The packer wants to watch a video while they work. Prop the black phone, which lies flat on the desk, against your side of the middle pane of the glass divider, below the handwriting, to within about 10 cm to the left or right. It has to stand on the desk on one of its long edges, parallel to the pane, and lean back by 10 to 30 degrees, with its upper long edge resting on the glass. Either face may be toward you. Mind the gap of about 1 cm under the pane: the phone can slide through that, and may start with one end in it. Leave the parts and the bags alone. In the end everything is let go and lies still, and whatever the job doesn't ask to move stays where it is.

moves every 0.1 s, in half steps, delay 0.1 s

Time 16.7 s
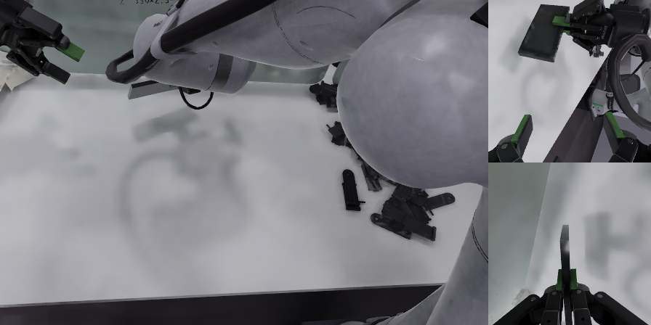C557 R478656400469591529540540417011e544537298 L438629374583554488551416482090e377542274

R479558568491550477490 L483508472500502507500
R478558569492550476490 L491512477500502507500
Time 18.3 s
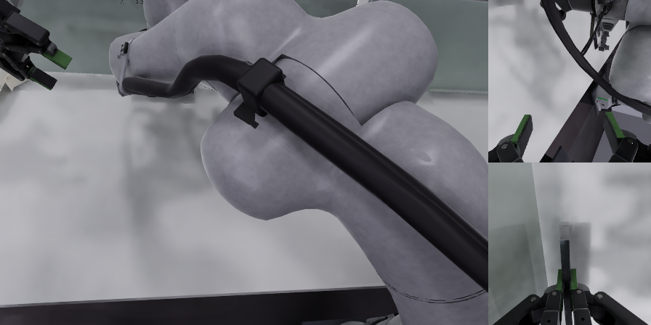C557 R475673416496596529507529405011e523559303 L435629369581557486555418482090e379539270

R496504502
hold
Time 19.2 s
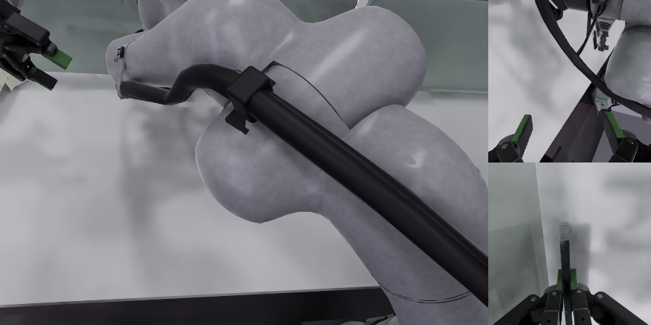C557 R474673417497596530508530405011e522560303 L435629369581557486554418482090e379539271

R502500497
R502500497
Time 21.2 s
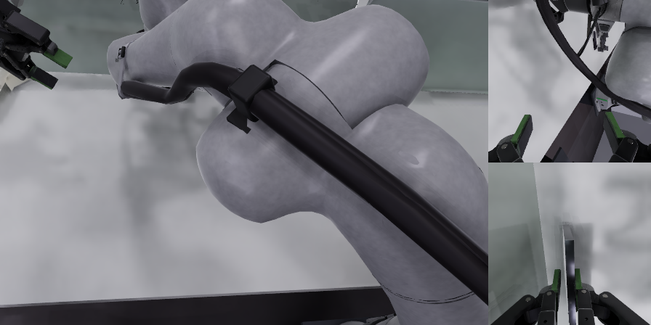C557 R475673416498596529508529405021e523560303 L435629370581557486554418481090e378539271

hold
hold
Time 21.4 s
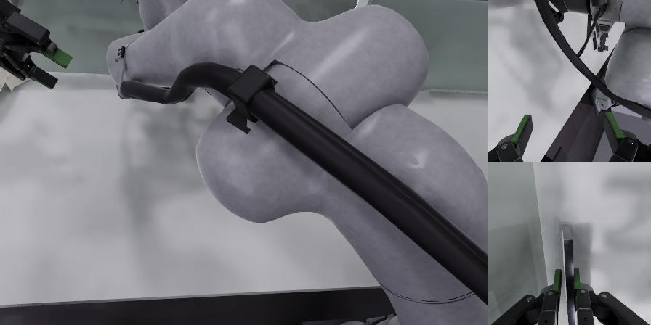C557 R475673416498596529508529405019e523560303 L435629370581557486554418481090e378539271

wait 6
R498494503
R498492503
R497486508504500501500
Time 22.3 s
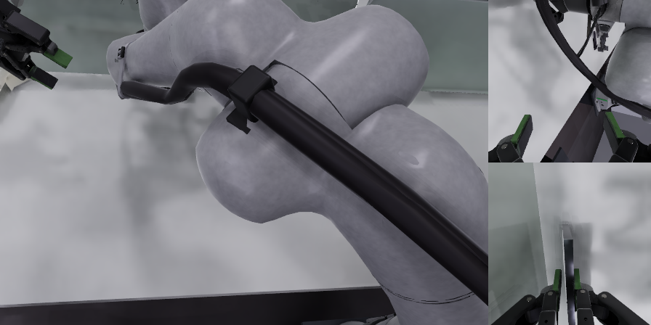C557 R475673416497596529508529405019e523560303 L435629370581557486554418481090e378539271

R501484510507500500500
R500482514510500499500
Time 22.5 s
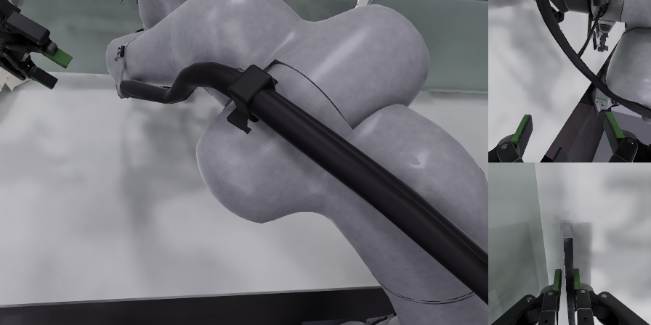C557 R474673416497596530508530405019e523560303 L435629370581557486554418481090e378539271

R501482517514500500500
R501484520519500501500
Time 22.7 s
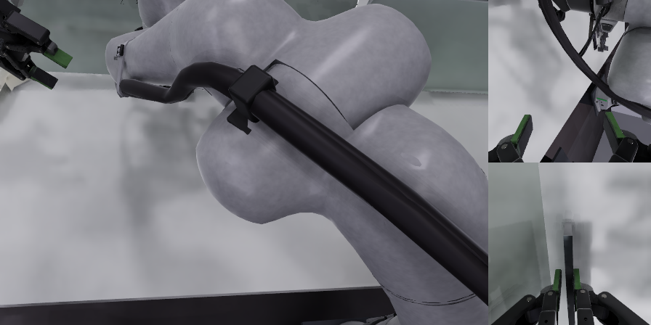C557 R474671417497595531508531405019e523560302 L435629370581557486554418482090e378539271

R504486522522502500500
R507490522524502499509
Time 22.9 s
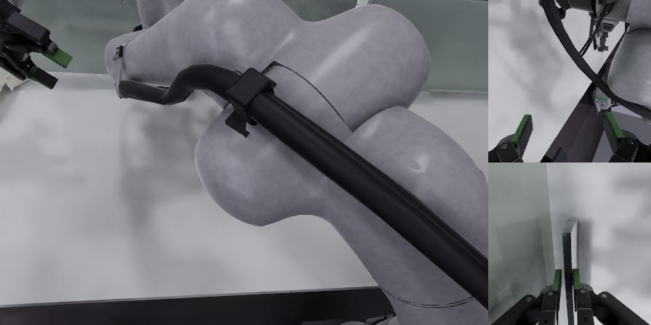C557 R473670419496594534508534406019e522559302 L435629370581557486554418482090e378539271

R507492522529502500509
R506494523536500500506
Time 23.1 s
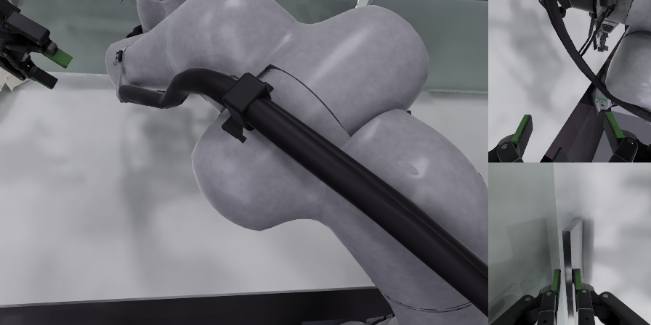C557 R473669420496592539507539408025e521559300 L435629370581557486554418482090e378539271

R507496522543500500500
R508500520549500499500
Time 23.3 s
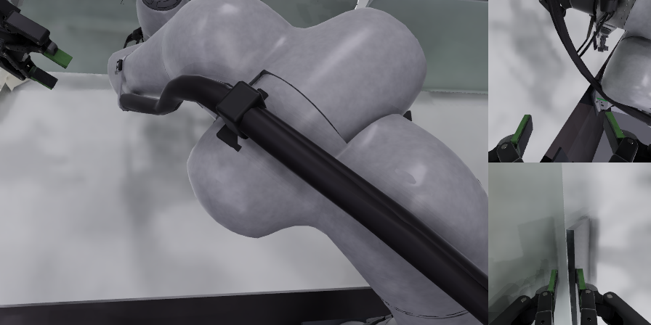C557 R473667421495589546507546412028e520559299 L435629370581557486554418482090e378539271

R508500517552500498500
R506500516553500499500
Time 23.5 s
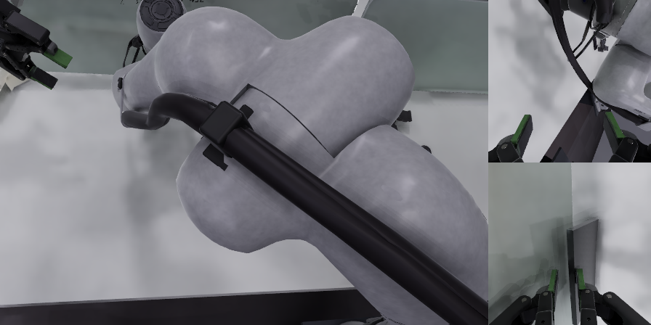C557 R473667423494583556506556417028e517561296 L435629370581557486554418482090e378539271

R504500515555500501500
R504498515554500502500
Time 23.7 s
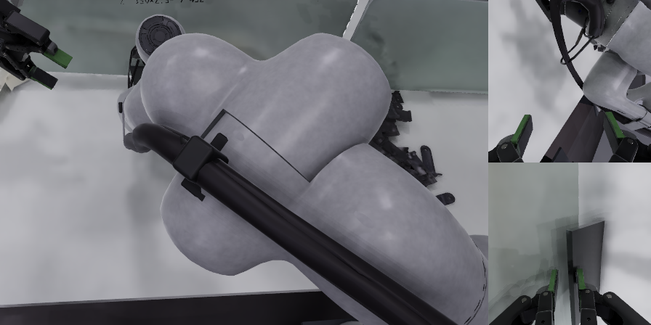C557 R473667423494576565506565424028e513565292 L435629370581557486554418482090e378539271

R504498515554500502500
R503498514549500502500
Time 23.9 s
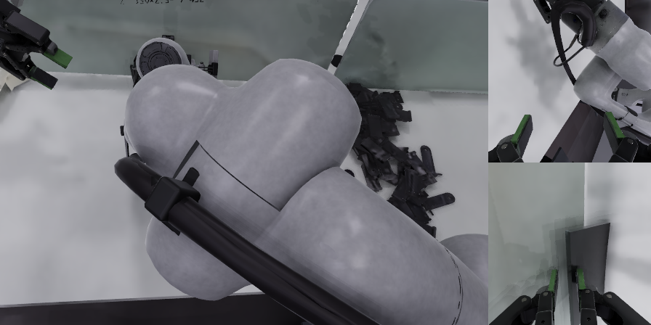C557 R474667423494568573505574433028e509570289 L435629370581557486554418482090e378539271

R500498514545500501500
R497498512538498501500
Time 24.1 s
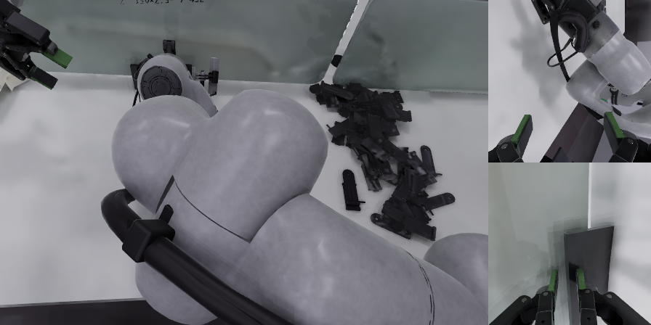C557 R475668424494560580504580440028e506577285 L435629370581557486554418482090e378539271

R496496509531498501500
R493492510522496500500
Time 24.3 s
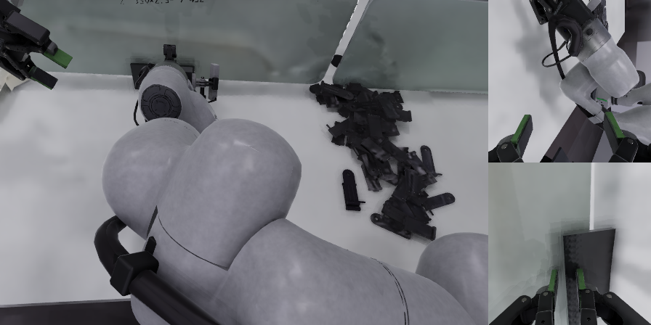C557 R475668424495554584504584446028e503583282 L435629370581557486554418482090e378539271

R492490509516496501500
R489488509511496502500
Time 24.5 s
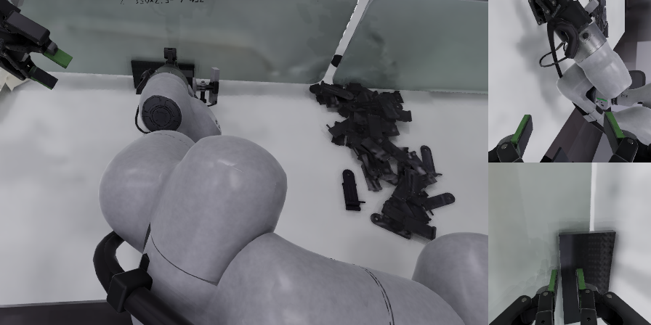C557 R475669424495551586504586449028e502587280 L435629370581557486554418482090e378539271

R489488509509498501500
R490488508508498503500
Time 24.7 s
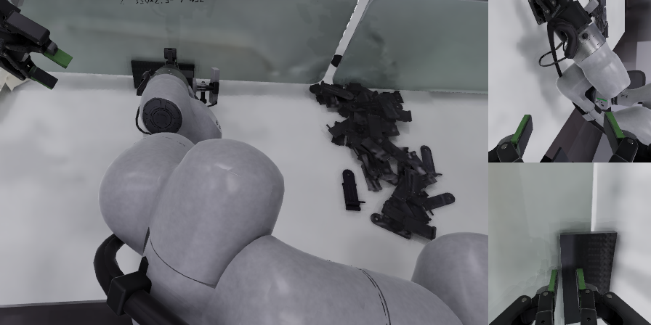C557 R475668424494550587504587451028e502587280 L435629370581557486554418482090e378539271

R491492506506498502500
R493500503
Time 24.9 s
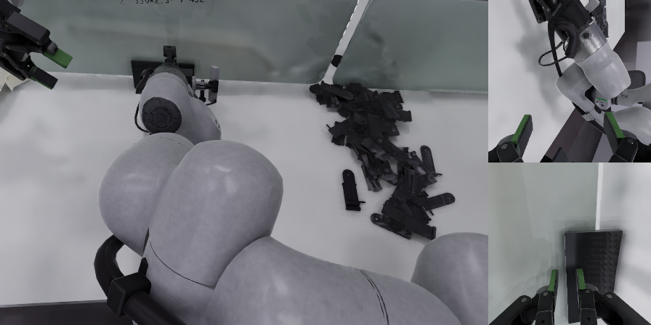C557 R475667425494548587504588452028e501588280 L435629370581557486554418482090e378539271

hold
hold
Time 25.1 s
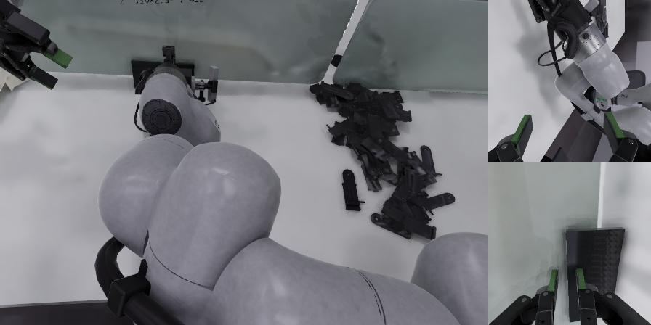C557 R474667425493547588504588453028e501589280 L435629370581557486554418482090e378539271

hold
hold
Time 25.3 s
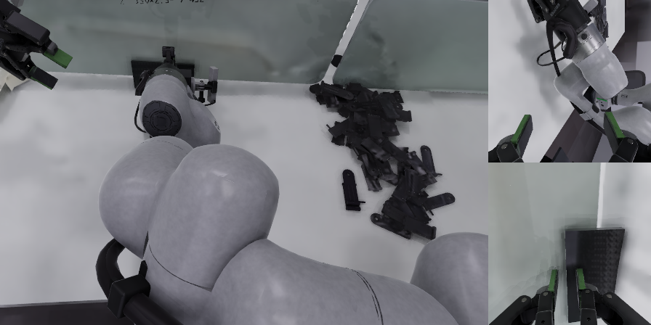C557 R474668425493547588504588453028e501590280 L435629370581557486554418482090e378539271

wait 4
R502492489
R502486479
R507468454
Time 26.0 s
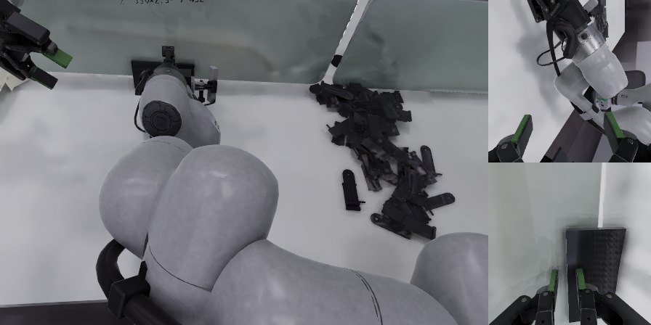C557 R474667425493546588504589454028e501590280 L435629370581557486554418482090e378539271

R511452430
R515438409498500499538
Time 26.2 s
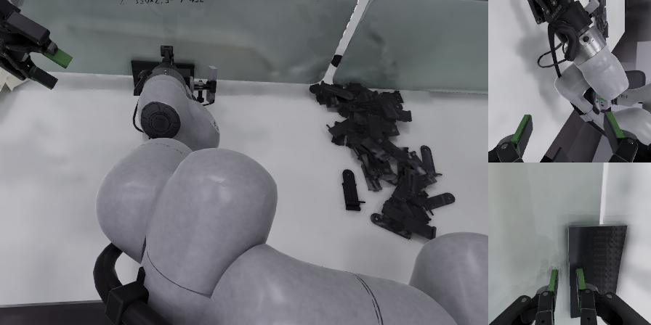C557 R473665424493545589504589455028e501589278 L435629370581557486554418482090e378539271

R519432395496500499538
R523432390494500498540
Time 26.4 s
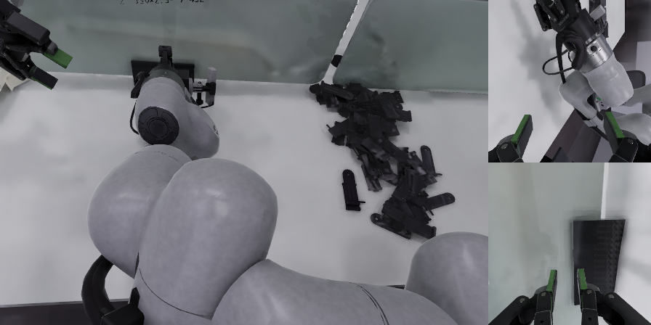C557 R473662420492544589503590456031e500587274 L435629370581557486554418482090e378539271

R527434391493502496540
R527448410492500494540
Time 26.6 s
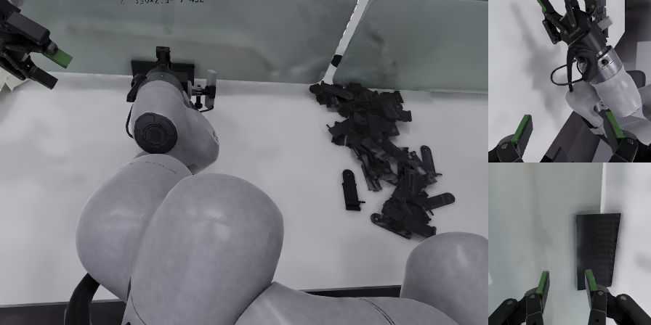C557 R473655412492544590502590457055e500581266 L435629370581557486554418482090e378539271

R526464428492500494531
R526484455490500493521
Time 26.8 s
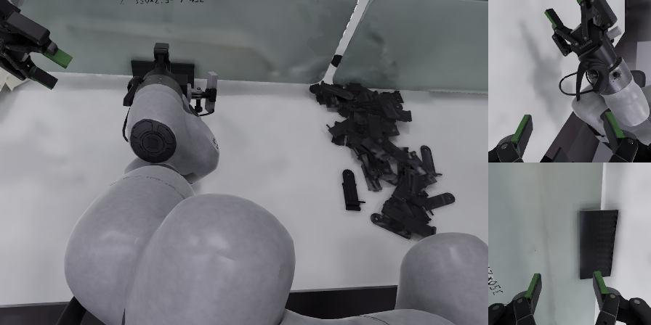C557 R473650405492543590502590457075e501577259 L435629370581557486554418482090e378539271

R524496475492502494511
R521500487492502494500
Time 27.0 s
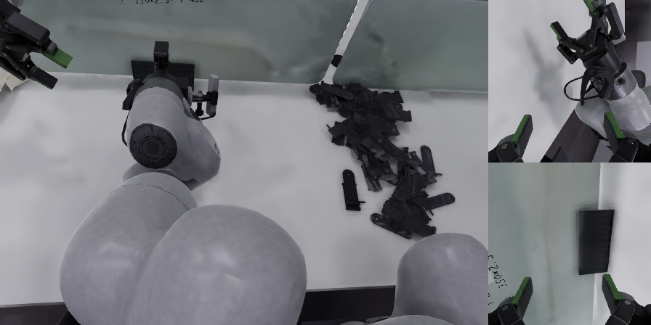C557 R474649402492544590502590457090e502574257 L435629370581557486554418482090e378539271

R516504491492500494500
R511504491492500494500
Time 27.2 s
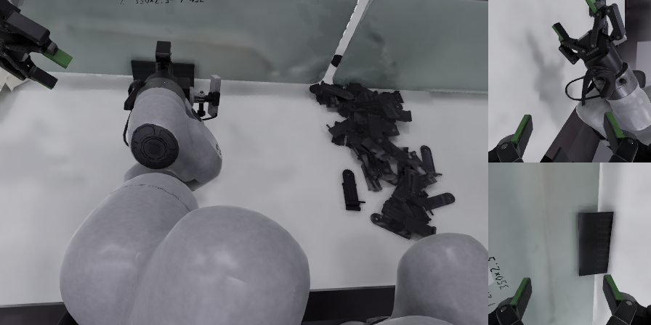C557 R475649402492544590502590456091e502574256 L435629370581557486554418482090e378539271

R508504491492500494500
R506504492492500497500
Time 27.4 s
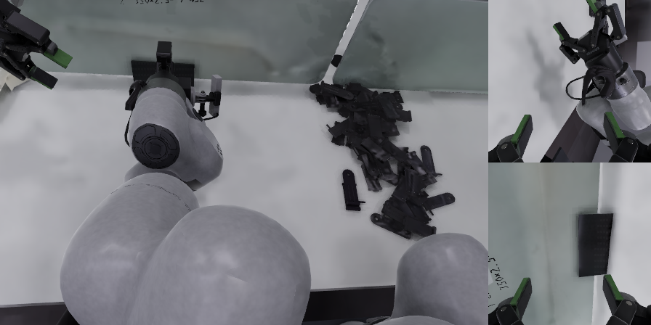C557 R475649402493544589503590456091e502573256 L435629370581557486554418482090e379539271

R503502492494500498500
R502502494
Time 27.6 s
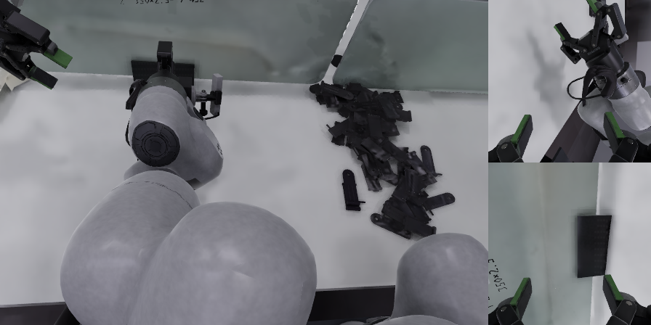C557 R476649402493545589504589455091e503572256 L435629370581557486554418482090e379539271

R501504496
R499506497
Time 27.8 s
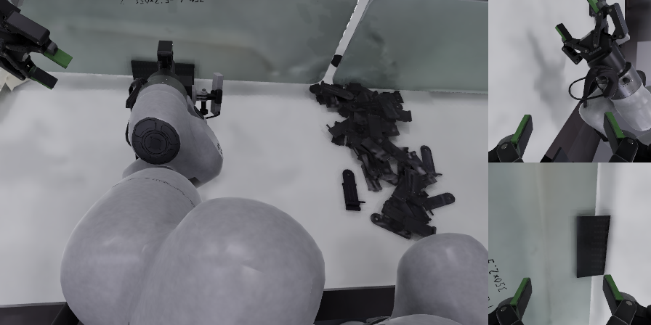C557 R476648401493547588504588454091e503571257 L435629370581557486554418482090e379539271

R498506499
hold
